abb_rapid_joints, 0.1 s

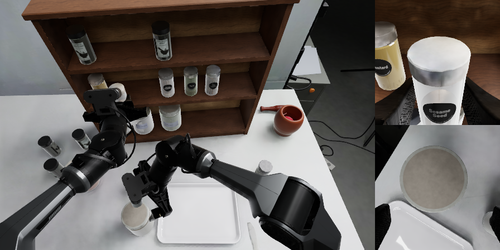R joints 58 117 -95 29 63 -77, 213 115 142, -21 43 -88, 90 44 0, 99. L joints -26 90 -69 80 34 -92, 457 172 298, 96 1 -28, 1 -100 1, 42. Camera 9 -3 778, 58 -2 -81, -6 -100 -2
T_ROB_R: MoveAbsJ [57.9,117.2,-95.0,29.4,63.5,-77.1], vmax, fine, tool0;
T_ROB_R: g_MoveTo 98.9;
T_ROB_L: MoveAbsJ [-25.6,89.8,-68.7,80.1,34.5,-92.1], vmax, fine, tool0;
T_ROB_L: g_MoveTo 42.2;

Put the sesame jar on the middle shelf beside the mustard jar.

T_ROB_R: MoveAbsJ [58.5,118.1,-94.9,31.2,64.0,-81.5], vmax, fine, tool0;
T_ROB_R: g_MoveTo 99.6;
T_ROB_L: g_MoveTo 0.0;
